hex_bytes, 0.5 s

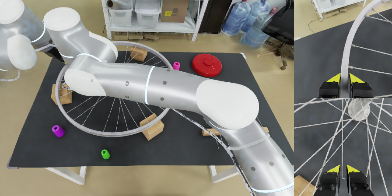R -229 645 468, 2 100 2, 75 0 -66, 12. L -380 639 642, 13 94 32, 93 0 -38, 14. Camera 722, 3 83 56, 100 -4 0

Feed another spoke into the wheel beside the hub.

807808750800800800DE9800800800800800800FFF
